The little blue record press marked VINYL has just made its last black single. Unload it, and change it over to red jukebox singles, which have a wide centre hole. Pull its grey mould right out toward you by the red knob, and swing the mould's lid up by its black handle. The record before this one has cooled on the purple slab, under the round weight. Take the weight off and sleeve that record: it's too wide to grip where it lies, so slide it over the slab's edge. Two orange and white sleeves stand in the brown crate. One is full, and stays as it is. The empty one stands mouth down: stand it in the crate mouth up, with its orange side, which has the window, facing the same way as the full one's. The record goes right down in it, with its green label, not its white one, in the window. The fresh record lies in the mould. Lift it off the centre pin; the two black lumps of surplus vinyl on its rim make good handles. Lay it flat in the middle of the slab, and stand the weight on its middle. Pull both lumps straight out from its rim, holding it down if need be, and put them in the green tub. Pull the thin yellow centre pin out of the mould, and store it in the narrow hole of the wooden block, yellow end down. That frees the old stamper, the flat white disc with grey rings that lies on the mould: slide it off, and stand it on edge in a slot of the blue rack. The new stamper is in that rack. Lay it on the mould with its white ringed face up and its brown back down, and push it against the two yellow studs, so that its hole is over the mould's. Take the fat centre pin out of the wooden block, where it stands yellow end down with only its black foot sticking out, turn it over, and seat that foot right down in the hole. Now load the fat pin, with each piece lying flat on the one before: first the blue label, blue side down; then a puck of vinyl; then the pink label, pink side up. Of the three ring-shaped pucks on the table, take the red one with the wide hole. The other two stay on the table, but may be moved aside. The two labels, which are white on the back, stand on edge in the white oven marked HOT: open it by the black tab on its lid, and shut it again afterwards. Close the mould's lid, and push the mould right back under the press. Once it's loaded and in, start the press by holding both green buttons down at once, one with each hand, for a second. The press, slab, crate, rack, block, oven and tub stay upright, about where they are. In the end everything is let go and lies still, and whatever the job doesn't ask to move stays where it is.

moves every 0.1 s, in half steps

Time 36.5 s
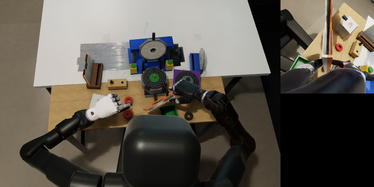C566 R535746352431571487450466579012e612748303 L493732335588535531538407496023e397745292

L493508488549496511500e486472507
L495506490553496515500
L500500492553498513500
L502500494553498511500
